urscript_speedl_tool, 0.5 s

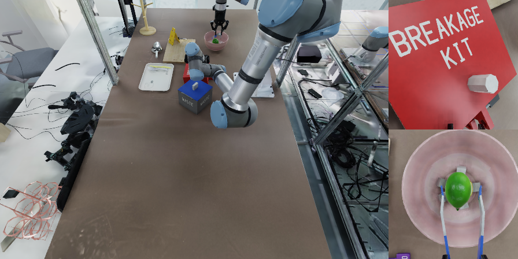R 182 830 1502, 1 100 -5, 100 0 7, 42. L 78 885 1143, 31 81 49, 43 -58 69, 29. Camera 1005, 0 81 58, 100 0 0

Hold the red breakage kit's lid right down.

speedl(in_tool([0.000, 0.000, 0.000, 0.00, 0.00, 0.00]), a=5) # right
rq_move(134) # right
speedl(in_tool([-0.006, -0.006, 0.014, 0.00, 0.00, 0.00]), a=5) # left
rq_move(168) # left
